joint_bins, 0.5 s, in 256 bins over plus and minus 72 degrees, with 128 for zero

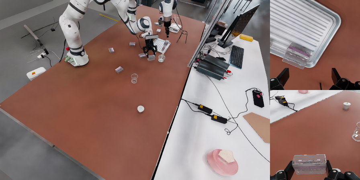R joints 57 40 -18 -97 -48 124 121, 609 -210 112, 52 -56 -64, -73 -69 1, 67. L joints -10 30 -19 -108 34 142 103, 615 264 104, 22 10 -97, -44 90 -1, 89. Camera 860 -1152 860, -22 55 -81, 89 46 7

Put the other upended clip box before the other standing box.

132 134 135 140 121 137 115 78 126 128 137 137 109 97 70 254
